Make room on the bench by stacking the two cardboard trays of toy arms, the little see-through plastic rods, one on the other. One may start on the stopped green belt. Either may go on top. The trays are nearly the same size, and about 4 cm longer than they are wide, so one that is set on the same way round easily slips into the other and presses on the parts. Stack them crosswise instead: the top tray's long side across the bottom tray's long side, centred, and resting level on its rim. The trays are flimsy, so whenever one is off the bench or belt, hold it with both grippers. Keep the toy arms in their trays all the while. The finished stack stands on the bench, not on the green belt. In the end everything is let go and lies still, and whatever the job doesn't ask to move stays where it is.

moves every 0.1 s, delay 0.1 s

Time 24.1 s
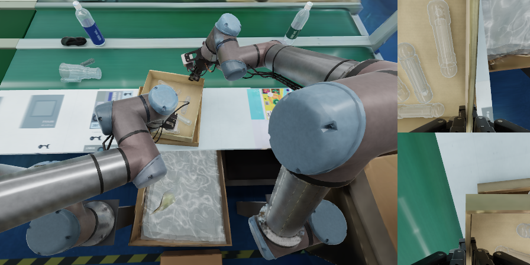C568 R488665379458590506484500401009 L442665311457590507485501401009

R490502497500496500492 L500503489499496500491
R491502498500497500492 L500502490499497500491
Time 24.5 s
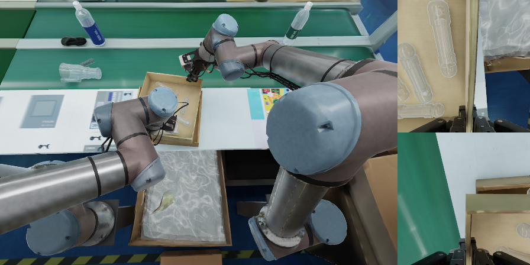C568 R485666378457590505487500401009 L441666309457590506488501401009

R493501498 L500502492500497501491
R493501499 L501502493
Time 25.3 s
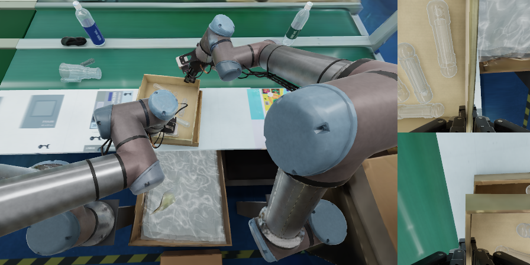C568 R483666377458590504491500400009 L441666306457590504491501400009

R495501500 L500501495500498500491
R496501500 L500502495
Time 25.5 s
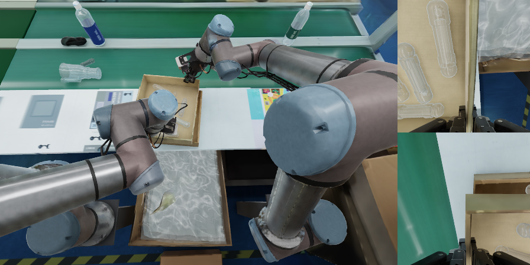C568 R482666377458590503491500400009 L441666305457590504492501400009

R496501500 L500502495
R496501499500498501492 L501502495
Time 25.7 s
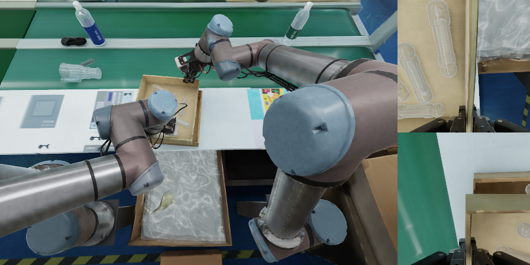C568 R482666376458590503492500400009 L441666305457590504493501400009

R496501500 L501501495
R497501500 L501501496
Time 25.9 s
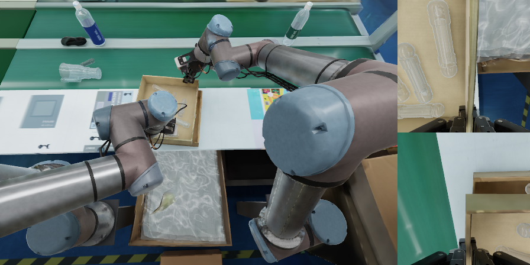C568 R481666376457590503492500400009 L441666304457590504493501400009

R497501501 L501501497
R498501501 L501501497
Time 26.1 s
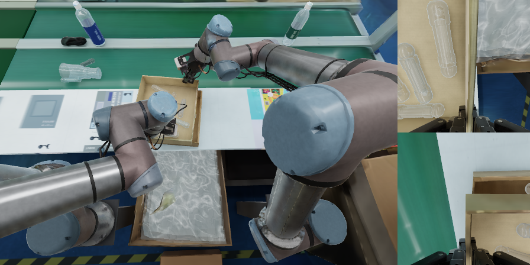C568 R481666376457590503493500400009 L441666304457590504493501400009

L501501498
L501501498
L501501498
L501501499
L501501499
L501501499
R499501502 L501502499
R499502502 L501503499
R499503502 L501504499
R499503501 L501505499
R499504501 L501505499
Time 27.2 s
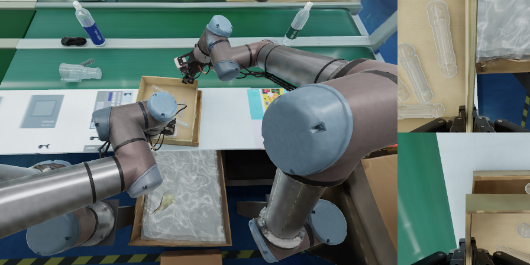C568 R481666376457590502493499400009 L441666304457590504493501400009

R499504501 L501505499
R500505501 L501506499
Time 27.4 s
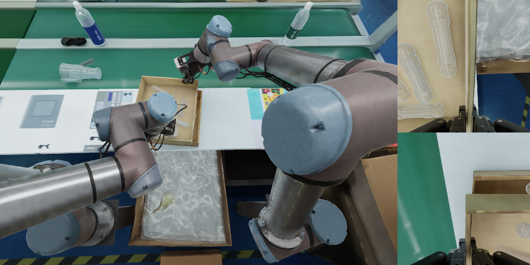C568 R480667376457590502493500400009 L441667304457590504493501400009

R500505501 L501506499
R500506501 L501506499
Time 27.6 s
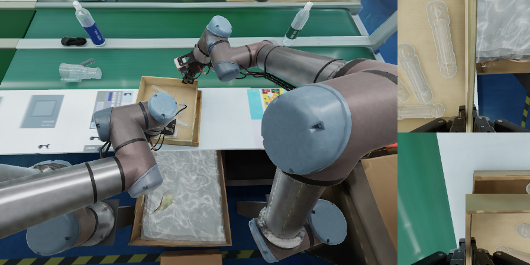C568 R480667376457590503493500400009 L441667304457590504493501400009

R500506501 L501506499
R500506501 L501506499
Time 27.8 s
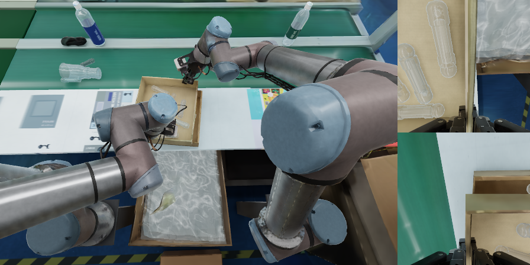C568 R480667376457590503493500400009 L441668304457590504493501400009

R500506501 L501506499
R500506501 L501506499
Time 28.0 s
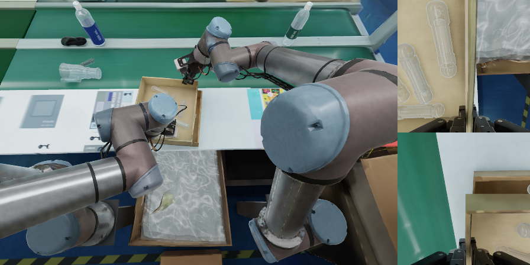C568 R480668376457590503493500400009 L441668304457590504493501400009

R500506501 L501506499
R500500500 L500500500
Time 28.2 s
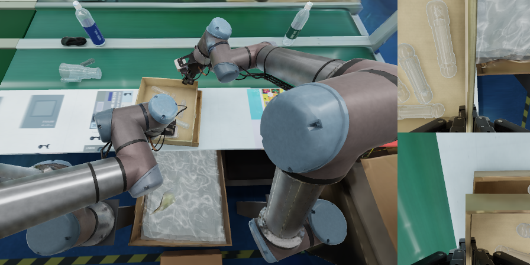C568 R480668376457590503493500400009 L441668304457590504493501400009

L500500500
L500499500
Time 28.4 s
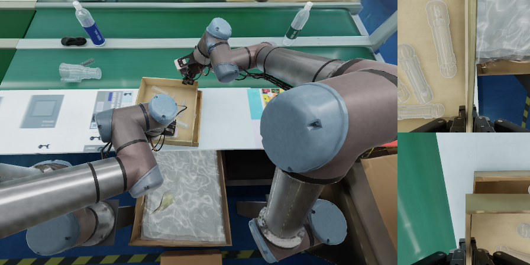C568 R480668376457590503493500400009 L441669304457590504493501400009

L501498500
L501498500
R500500499500500500523 L501499500500500500523
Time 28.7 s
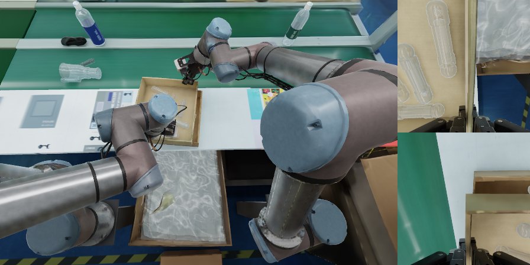C568 R480668376457590503493500400009 L441668304457590504493501400009

R500500499500500500523 L501499500500500500523
R500500500500500500523 L501500500500500500523
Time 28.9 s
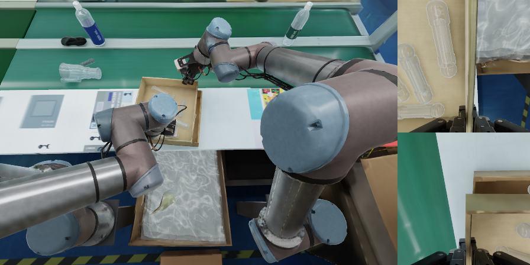C568 R480668376457590503493500400009 L441668304457590504493501400009

R500500500500500500523 L501500500500500500523
R500500500500500500515 L502500500500500500519
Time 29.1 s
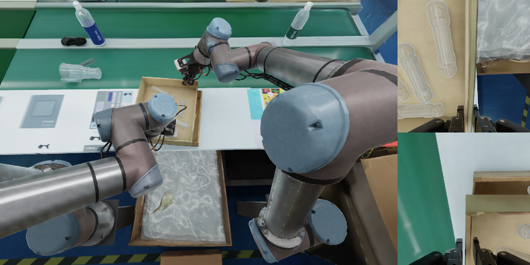C568 R481668376457590503493500400024 L441668304457590504493501400021

hold
hold
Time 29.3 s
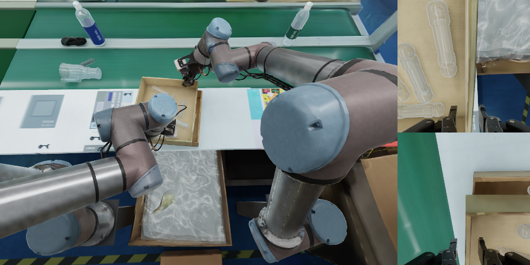C568 R481668376457590503493500400032 L441668304457590504493501400032

hold
hold
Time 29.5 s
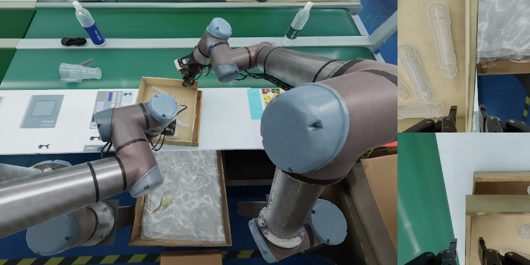C568 R481668376457590503493500400032 L441668304457590504493501400032

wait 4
R501497500 L501497500
R503493500 L502494500
R507484499 L507484499
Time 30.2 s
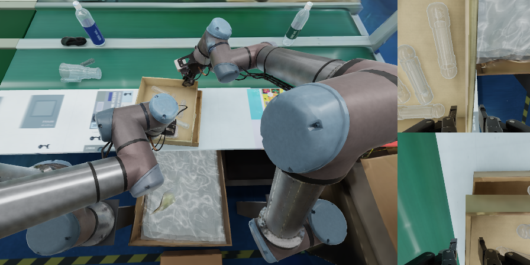C568 R481668376457590503493500400032 L441668304457590504493501400032

R512475499 L511475499
R518463499 L517463498
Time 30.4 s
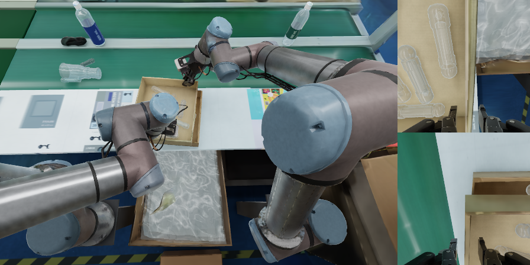C568 R481667376457590502493500400032 L442667304457590504493501400032

R522453499 L522453498
R523451499 L523451498
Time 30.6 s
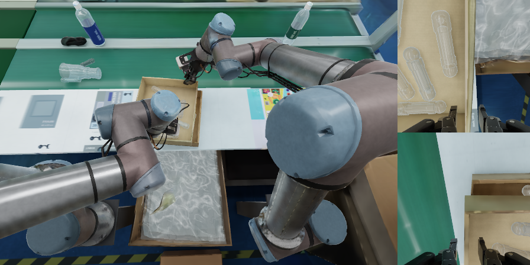C568 R483663375457590502493500400032 L444663304457590504493501400032

R523451499 L523452498
R518460499 L518461498
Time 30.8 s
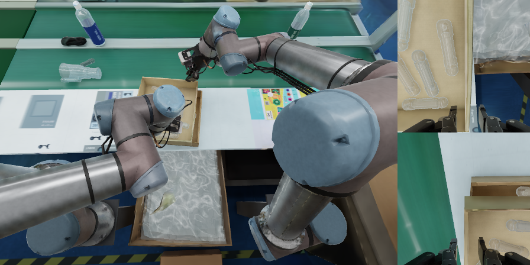C568 R486657375457590502493500400032 L447657303457590504493501400032

R514469500 L514469498
R509480500 L509480499
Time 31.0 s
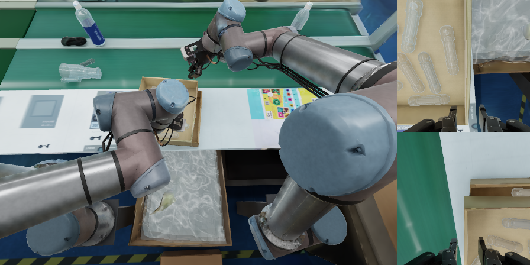C568 R488652375457590502493500400032 L449652303457590504493501400032

R505487500 L505488499
R503493501 L503493500
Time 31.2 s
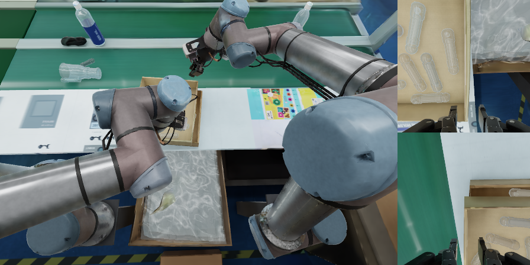C568 R490649375457590502493500400032 L450649303457590504493501400032

R501496501 L501496500
R501497501 L501498500
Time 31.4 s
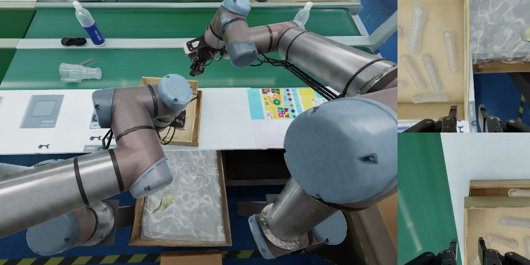C568 R490649375457590502493500400032 L451648303457590504493501400032

R500498501
hold
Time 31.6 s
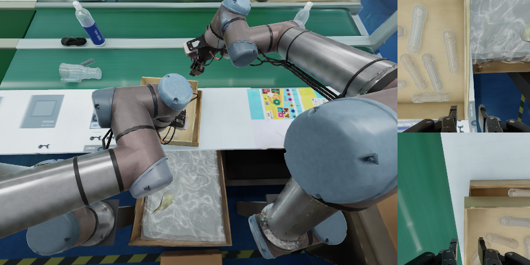C568 R490648375457590502493500400032 L451648303457590504493501400032

hold
hold
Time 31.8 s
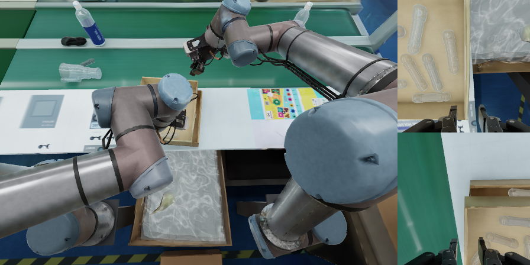C568 R490648375457590503493500400032 L451648303457590504493501400032

hold
hold
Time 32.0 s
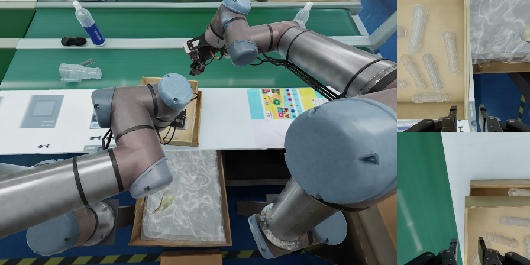C568 R490648375457590503493500400032 L451648303457590504493501400032

hold
hold
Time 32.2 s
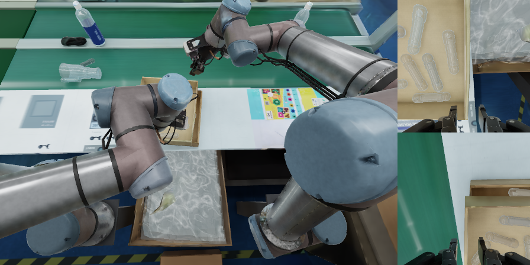C568 R490648375457590503493500400032 L451648303457590504493501400032

hold
hold
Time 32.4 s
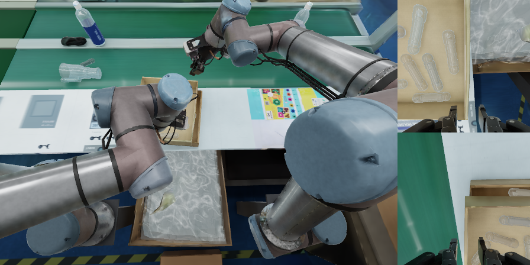C568 R490648375457590503493500400032 L451648303457590504493501400032

hold
hold
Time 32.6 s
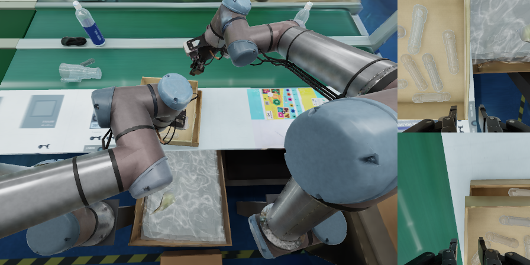C568 R490648375457590503493500400032 L451648303457590504493501400032

hold
hold
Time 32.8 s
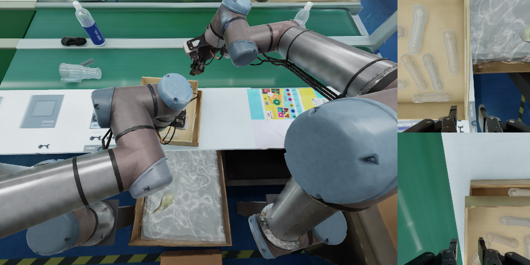C568 R490648375457590503493500400032 L451648303457590504493501400032

done
